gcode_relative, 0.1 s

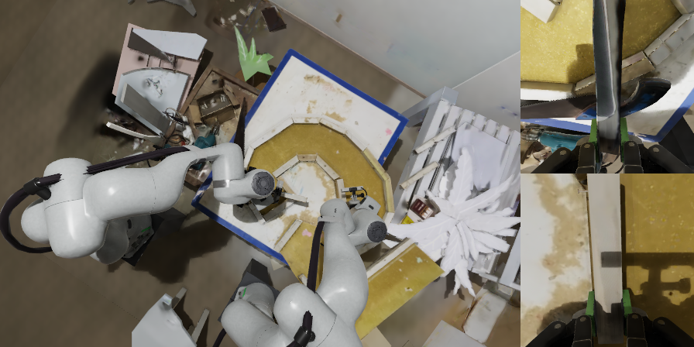R 526 -421 94, 15 12 -98, 64 -77 1, 27. L 386 -20 201, -7 17 -98, -95 -32 1, 22. Camera 377 -93 1359, 7 4 -100, 53 -85 0

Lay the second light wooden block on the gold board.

T1 G91 G1 X-0.2 Y-0.2 Z0.5 A0.0 B0.0 C0.0 S0.1
T2 G91 G1 X0.0 Y0.0 Z0.0 A0.0 B0.0 C0.0 S0.2
